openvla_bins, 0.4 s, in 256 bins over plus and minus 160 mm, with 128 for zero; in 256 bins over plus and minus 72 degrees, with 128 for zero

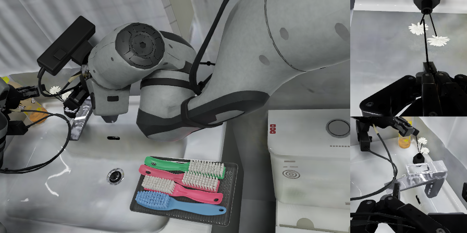R -219 -73 722, -50 8 86, 52 -77 37, 85. L -428 -91 961, 36 -30 88, -92 3 39, 2. Camera 715, -29 -61 -74

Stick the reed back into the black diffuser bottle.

130 129 128 128 128 129 251 129 127 137 128 126 128 1
